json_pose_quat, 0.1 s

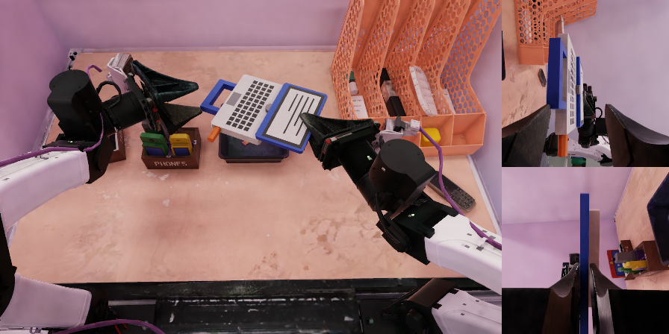R 323 -97 239, 93 35 -9, -9 -2 -100, 8. L 374 123 245, 56 -82 -7, 5 -5 100, 59. Camera -24 18 701, 48 -1 -88, -1 -100 0
{"right": {"position": [0.323, -0.097, 0.239], "rotation": [0.559, -0.603, 0.423, -0.380], "gripper": 0.008}, "left": {"position": [0.374, 0.123, 0.245], "rotation": [0.653, 0.697, 0.220, 0.198], "gripper": 0.059}}

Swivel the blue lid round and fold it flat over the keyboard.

{"right": {"position": [0.318, -0.099, 0.250], "rotation": [0.579, -0.583, 0.429, -0.375], "gripper": 0.000}, "left": {"position": [0.374, 0.125, 0.238], "rotation": [0.651, 0.700, 0.224, 0.192], "gripper": 0.060}}
